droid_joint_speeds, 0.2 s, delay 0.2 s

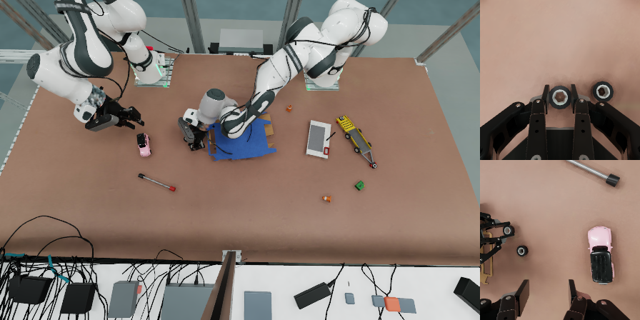R joints 4 -11 0 -146 26 133 -24, 435 -431 195, 1 33 -94, 16 -93 -33, 50. L joints -42 68 -22 -64 40 158 -22, 468 -224 33, 28 -46 -85, -85 -53 0, 32. Camera 839 28 932, -32 0 -95, -2 100 1

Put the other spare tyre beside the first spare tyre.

[0.00, 0.00, 0.00, 0.00, 0.00, 0.00, 0.00, 0.43, 0.00, 0.00, 0.00, 0.00, 0.00, 0.00, 0.00, 1.00]
